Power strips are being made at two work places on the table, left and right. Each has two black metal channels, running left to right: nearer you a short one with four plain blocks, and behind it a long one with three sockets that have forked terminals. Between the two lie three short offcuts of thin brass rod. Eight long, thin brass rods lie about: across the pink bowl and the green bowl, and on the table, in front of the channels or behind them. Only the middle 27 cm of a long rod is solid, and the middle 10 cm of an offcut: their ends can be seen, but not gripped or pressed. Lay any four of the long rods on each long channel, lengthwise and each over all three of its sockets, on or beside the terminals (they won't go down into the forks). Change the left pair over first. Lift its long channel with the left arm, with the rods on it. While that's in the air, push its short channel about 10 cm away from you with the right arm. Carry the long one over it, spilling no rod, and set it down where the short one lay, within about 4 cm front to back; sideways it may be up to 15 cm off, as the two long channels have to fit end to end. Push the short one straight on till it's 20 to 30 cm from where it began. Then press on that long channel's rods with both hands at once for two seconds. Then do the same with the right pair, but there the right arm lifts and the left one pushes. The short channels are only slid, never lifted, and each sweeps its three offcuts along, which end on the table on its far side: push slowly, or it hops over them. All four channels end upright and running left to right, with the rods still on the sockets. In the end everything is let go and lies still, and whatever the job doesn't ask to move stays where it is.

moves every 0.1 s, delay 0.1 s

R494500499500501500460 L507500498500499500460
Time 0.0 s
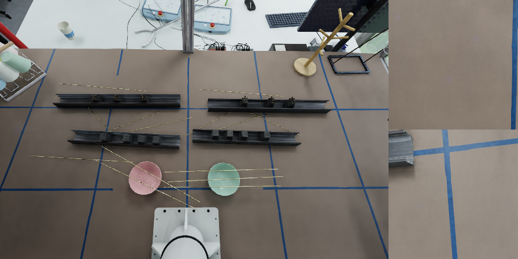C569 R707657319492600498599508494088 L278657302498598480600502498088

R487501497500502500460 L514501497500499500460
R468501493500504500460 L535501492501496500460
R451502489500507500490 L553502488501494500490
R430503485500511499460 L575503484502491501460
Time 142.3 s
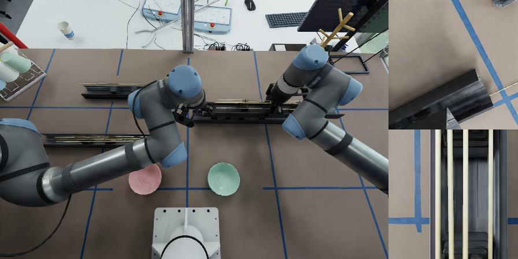C569 R588676339500600500501500400058 L514664336515594529411500546088

R473502427
R477509438
R481517448
R487532463
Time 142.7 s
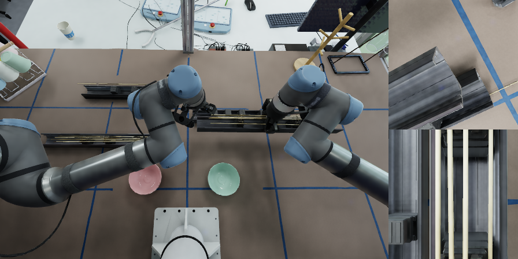C569 R582677322500600500501500400058 L514663336515594530411500546088

R491545476
R495551486
R498555492
R499548495
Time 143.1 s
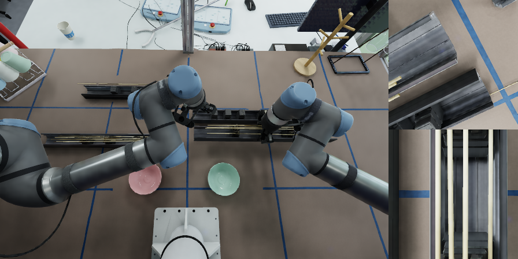C569 R579686315499600500501500400058 L514663336515594530411500546088

R500541497
R500531498
R500522499
R499514499
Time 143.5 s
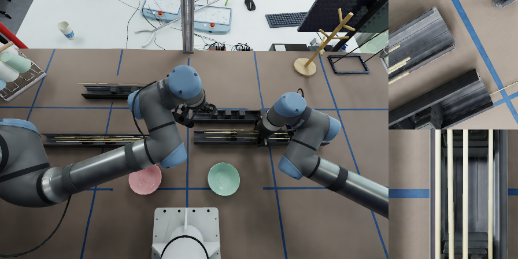C569 R579696314500600500501500400058 L514663336515594530411500546088

R499508499
R499505499
R499503499
R499502500
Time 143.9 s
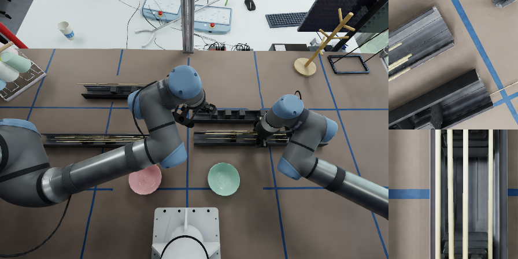C569 R579698314500600500501500400058 L514664336515594530411500546088

hold
hold
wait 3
R499499500500500500521 L502506501499500500500
R499499500500500500521 L504511500497500501500
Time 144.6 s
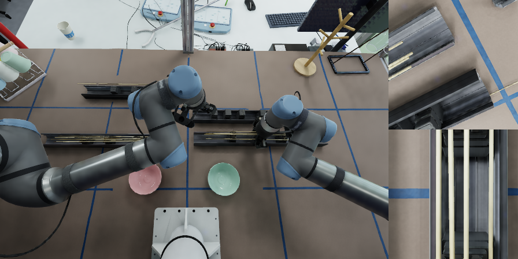C569 R579699314500600500501500400058 L514664336515594530411500546088

R500499500500500500521 L510527500489498505500
R500499500500500500521 L516541499482497509500
R500493500500500500517 L521557499472495514500
R500487500 L524569498466493517500
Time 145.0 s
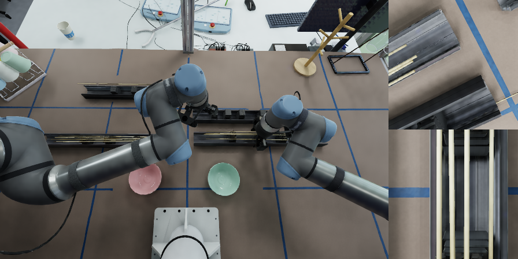C569 R579699314500600500501500400079 L516669336512597522411500545088

R500469500 L521572497470494515500
R501453500 L516570497477495512500
R505443500 L510560496486497507500
R508437500 L505551497492498504500
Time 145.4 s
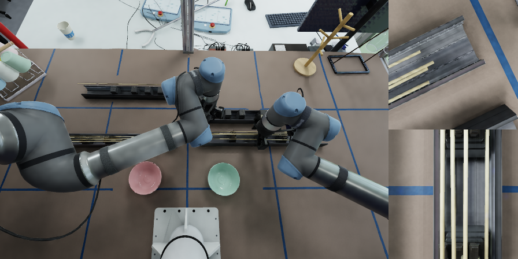C569 R579693314499600500501500400079 L522686336499600498409500541088

R524446502 L502542496496499502500
R538458504 L501535496
R554472506 L500527497
R565482507 L500522497
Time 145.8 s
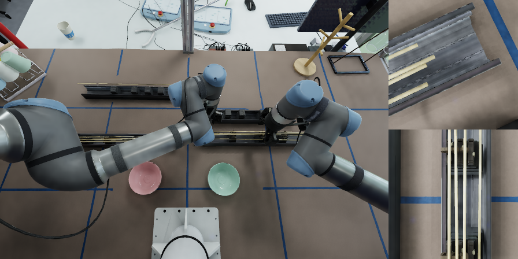C569 R583680315500600500501500400079 L522697335497600493408500540088

R566489507 L500515498
R563492507 L500510498
R551495505 L500506498
R539496504 L501503499
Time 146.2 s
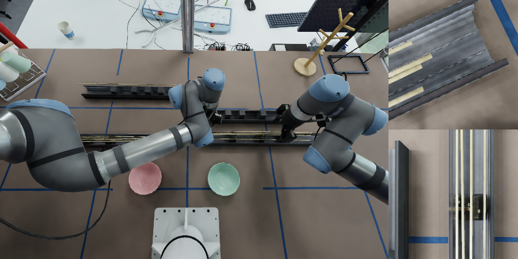C569 R598676317500600500501500400079 L522701335497600493408500539088

R526498502
R516499501 L501501500500499500500
R510500501 L501500502501496500500
R506500500 L500500504501493500500
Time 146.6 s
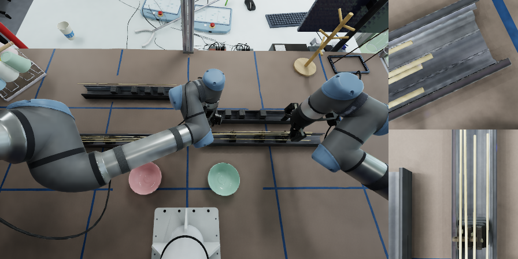C569 R605676318500600500501500400079 L522702335497600493408500539088

R504500500 L500499506501490499500
R502500500 L500498507502489499500
L500498511502489499500
L499497515503491499500
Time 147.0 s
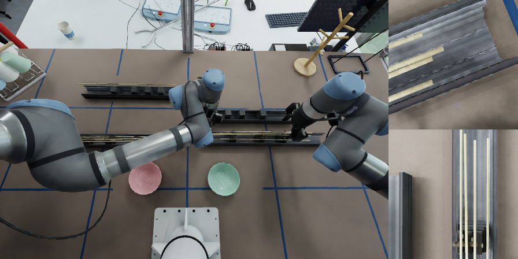C569 R606676318500600500501500400079 L523702336498600494406500533088

L498498519503494499500
L498498522504496499500
L498498524505498499500
L498498524506499499500
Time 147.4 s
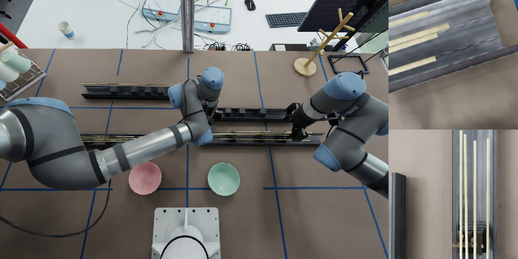C569 R606676318500600500501500400079 L523701339499600496404500527088

L498498525506500499500
L498498525505500499500
L498497525505500499500
L498497525505500499500
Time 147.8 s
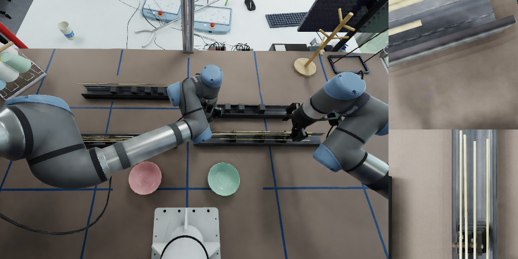C569 R606676318500600500501500400079 L523701344500600500404500527088

L498497525505500498500
L498497525506500498500
L498497525506500498500
L498497525506500498500
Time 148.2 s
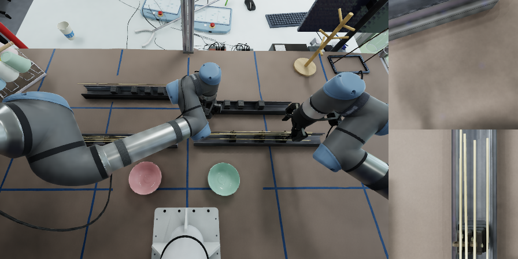C569 R606676318500600500501500400079 L522701350501600504404500527088

L498497525505500499500
L498497525505500499500
L498497525505500499500
L498497525506500499500
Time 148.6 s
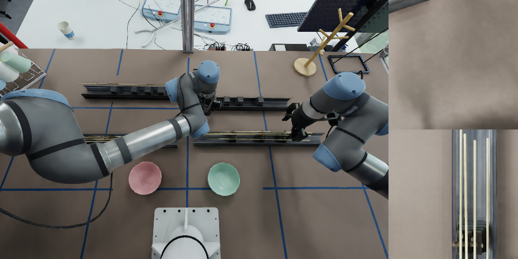C569 R606676318500600500501500400079 L522700355502600509404500527088

L498497525506500498500
L498497525506500498500
L498498522505499498500
L498498519504499499500
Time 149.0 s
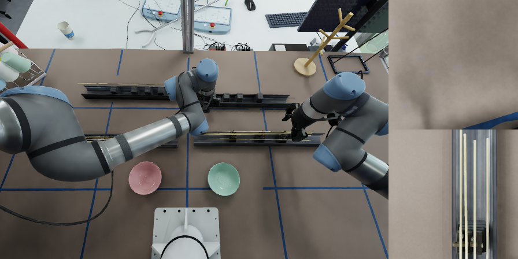C569 R606676318500600500501500400079 L522700360504599513404500528088

L498498514
L498498509
L498498506
L499498504
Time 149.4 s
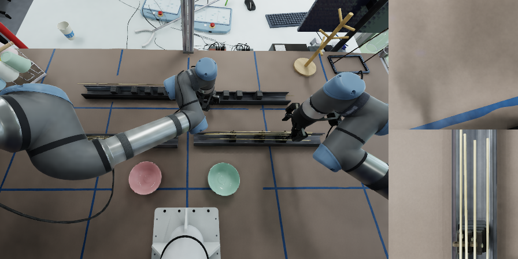C569 R606676318500600500501500400079 L522700363504599516404500527088

L499499504
L499499503
L499499503
L499499502
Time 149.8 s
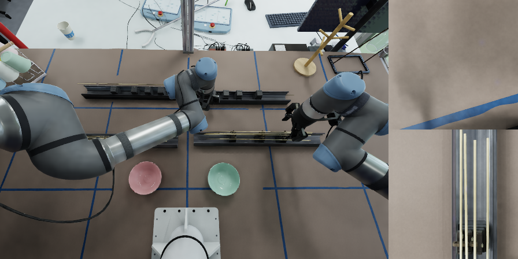C569 R606676318500600500501500400079 L522700364504599516404500527088

hold
hold
hold
hold
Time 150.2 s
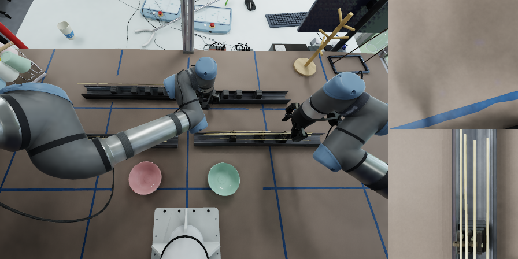C569 R606676318500600500501500400079 L522700365504599516404500527088

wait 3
R501500500500500500460 L500498499500504500500
R501500500500500500460 L499496498500508500500
R501500500500500500460 L498483496500512500500
L496471494499514500500
